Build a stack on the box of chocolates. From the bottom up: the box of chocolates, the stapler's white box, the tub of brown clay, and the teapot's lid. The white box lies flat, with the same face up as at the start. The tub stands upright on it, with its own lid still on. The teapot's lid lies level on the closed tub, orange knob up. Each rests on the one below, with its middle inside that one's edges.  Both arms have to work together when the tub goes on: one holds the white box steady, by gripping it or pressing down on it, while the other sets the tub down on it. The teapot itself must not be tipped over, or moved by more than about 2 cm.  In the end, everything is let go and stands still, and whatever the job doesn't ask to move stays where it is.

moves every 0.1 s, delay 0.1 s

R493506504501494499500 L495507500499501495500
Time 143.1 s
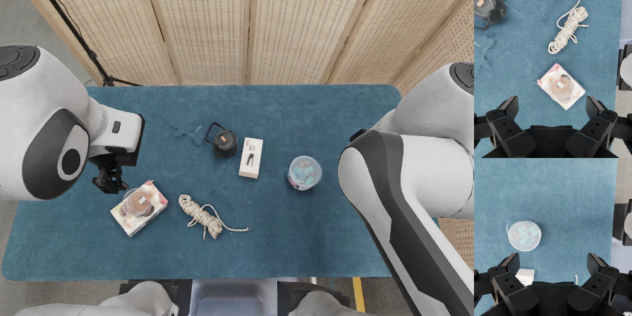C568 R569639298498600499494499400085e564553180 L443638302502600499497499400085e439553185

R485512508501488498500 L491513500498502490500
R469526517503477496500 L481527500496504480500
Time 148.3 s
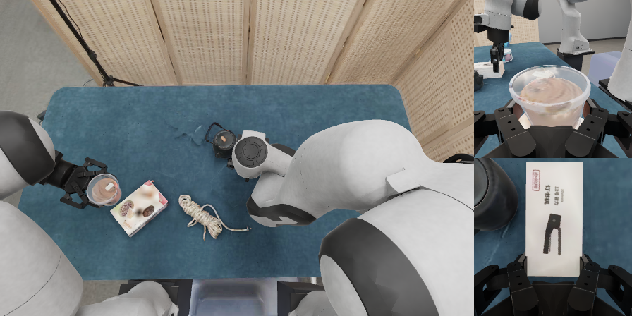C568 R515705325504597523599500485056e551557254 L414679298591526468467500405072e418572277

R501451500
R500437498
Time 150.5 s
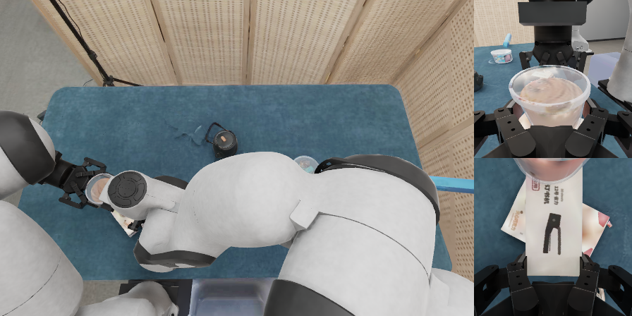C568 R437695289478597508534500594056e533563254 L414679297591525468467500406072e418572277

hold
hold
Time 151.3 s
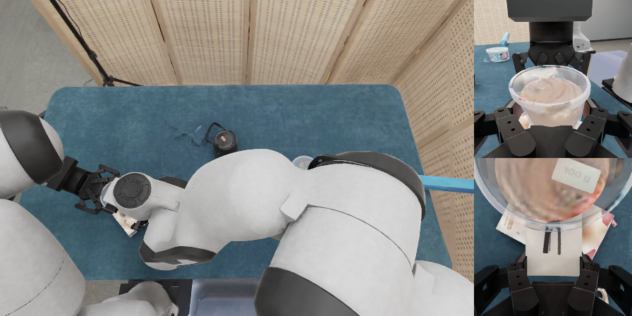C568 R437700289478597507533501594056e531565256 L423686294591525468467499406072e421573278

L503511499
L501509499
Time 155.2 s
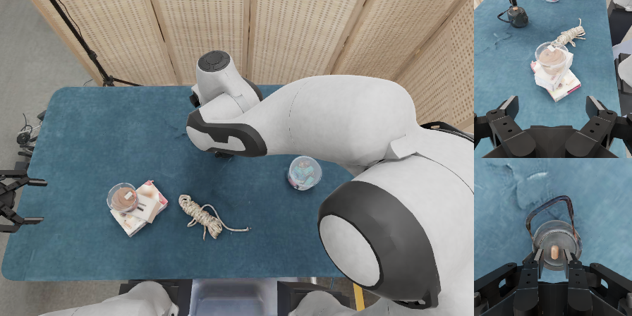C568 R493688349500600500578500562026e552565266 L384661287570571513519499402085e424547226

hold
hold
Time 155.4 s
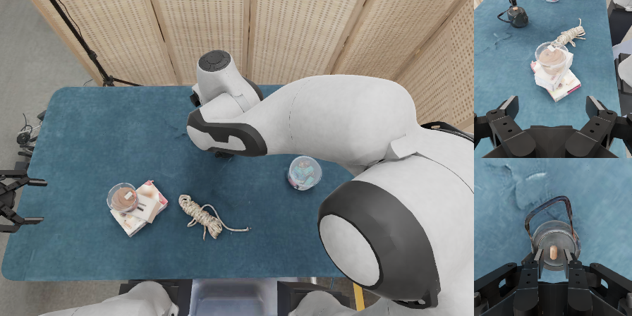C568 R493688349500600501578500562026e552565266 L384661287570571513519500402085e424547226

hold
R501503499
R501508499
R501513499
R501515500
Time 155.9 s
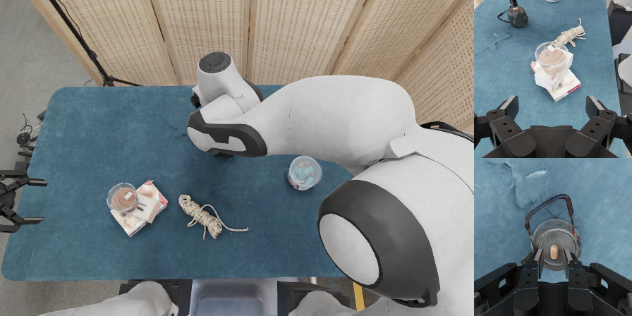C568 R493690349500600500578500562026e552565267 L384661287570571513519500402085e424547226

R501512500
R501509500
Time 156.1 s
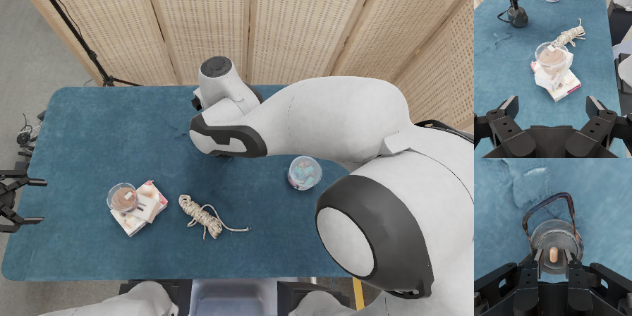C568 R494693349500600500578500563026e552566268 L384661287570571513519500402085e424547226

R500505500500501500474
R500503501500501500474
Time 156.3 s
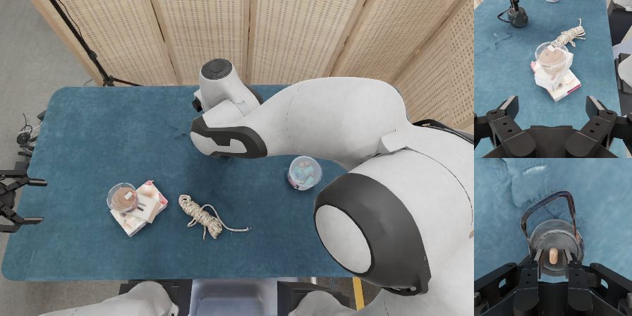C568 R494694348500600500578500562024e552567268 L384661287570571513519499402085e424547226

R500501501500501500477
R499501501501500500486
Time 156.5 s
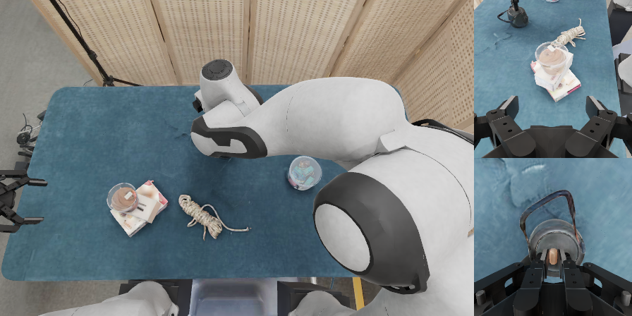C568 R494694348500600500579500562012e552567269 L384661287570571513519499402085e424547226

R499501500500500500490
R500501500500500500490
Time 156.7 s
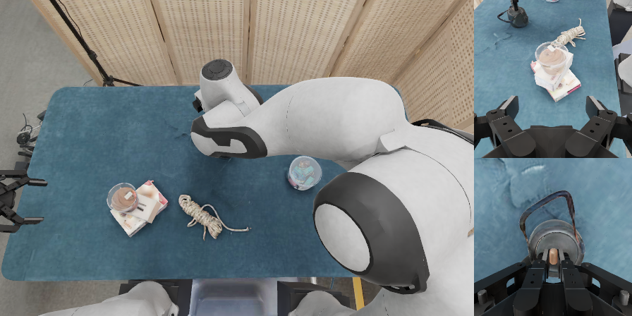C568 R494694349500600500579500562010e552567269 L384661287570571513519499402085e424547226

R500501500500500500490
hold
R500491500
R500481500
R499466499
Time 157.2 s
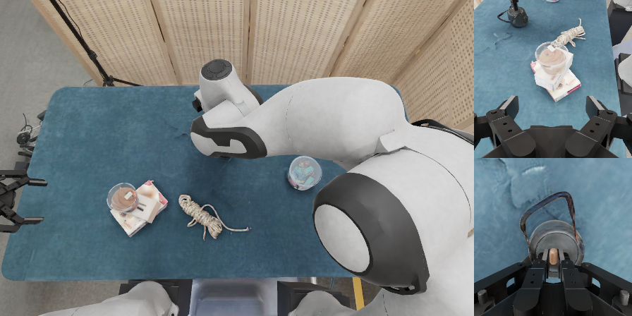C568 R494693349500600501578500562010e552566268 L384661287570571513519499402085e424547226

R498458497
R483466485
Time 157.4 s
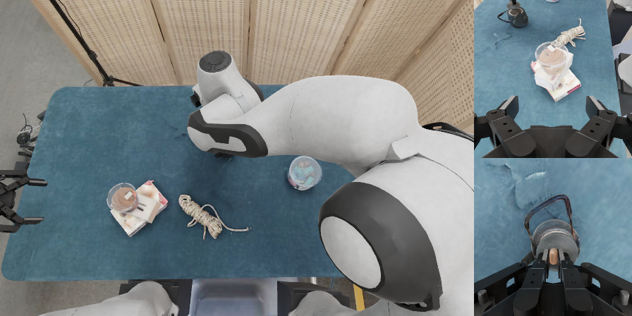C568 R493686349500600501579500562010e552564265 L384661287570571513519499402085e424547226

R468475475
R452485463
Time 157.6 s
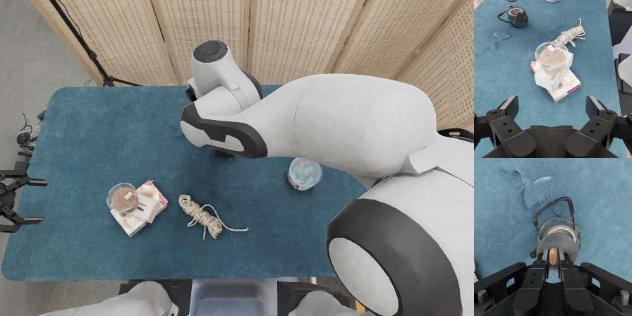C568 R489679346500600501578500562010e552561261 L384661287570571513519499402085e424547226

R450486461
R451487461
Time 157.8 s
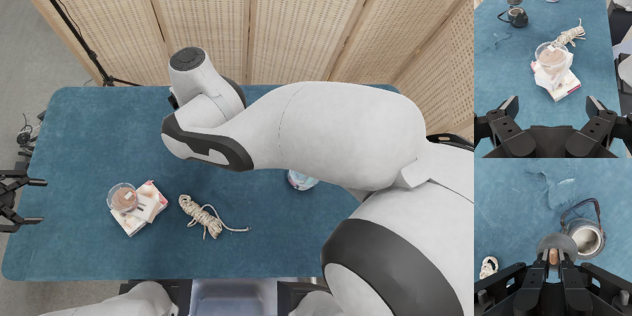C568 R479676338500600501578500562010e549560258 L384661287570571513519499402085e424547226

R451487462
R450487463
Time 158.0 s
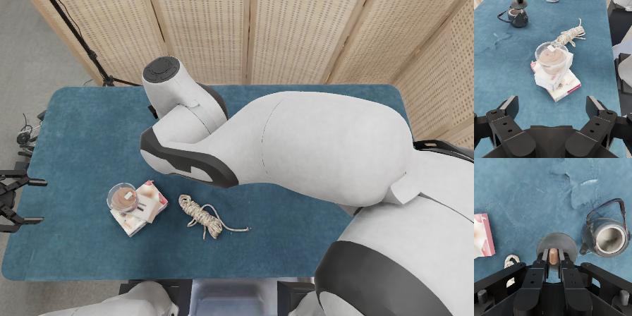C568 R468674329500600501578500562010e546559256 L384661287570571513519499402085e424547226

R450486463
R450487464
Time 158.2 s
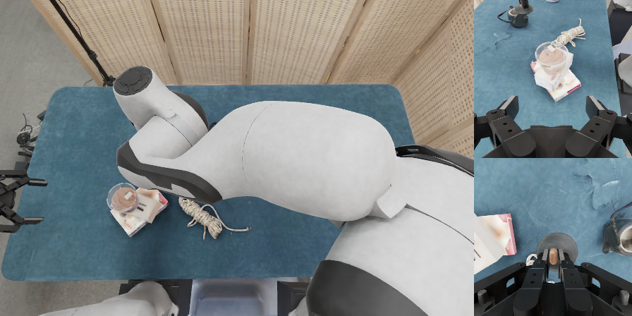C568 R458671321499600500578500562010e543559254 L384661287570571513519499402085e424547226

R449489464
R449492464
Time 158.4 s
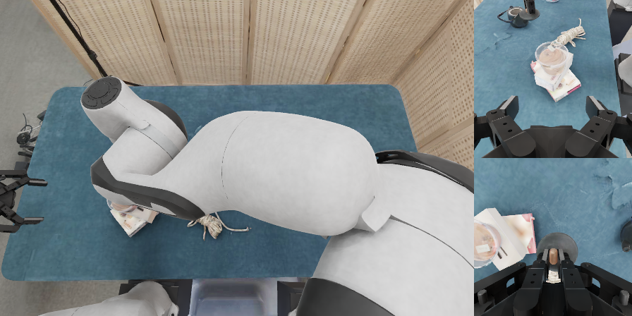C568 R447669313499600500578500562010e539559253 L384661287570571513519499402085e424547226

R449494463
R455501468
